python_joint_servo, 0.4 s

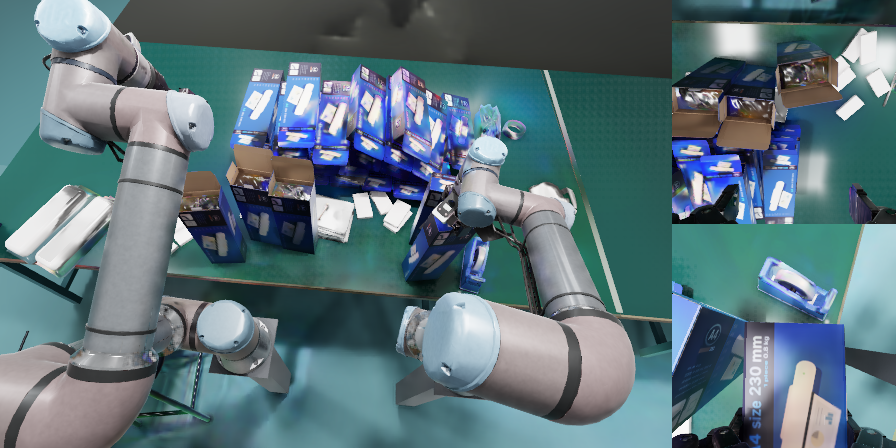R joints 78 -106 130 -114 -91 -116, 364 -250 345, 0 0 -100, -97 -24 0, 72. L joints 87 -119 97 -94 -87 -1, 370 434 688, 46 4 -89, -1 100 3, 87. Camera -194 46 1226, 51 3 -86, 9 -100 2
right.servo_j([1.355, -1.848, 2.260, -1.986, -1.582, -2.022])
right.gripper.move(0.072)
left.servo_j([1.526, -2.078, 1.684, -1.638, -1.513, -0.025])
left.gripper.move(0.087)

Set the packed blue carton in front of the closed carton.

right.servo_j([1.387, -1.849, 2.264, -1.989, -1.584, -1.989])
right.gripper.move(0.050)
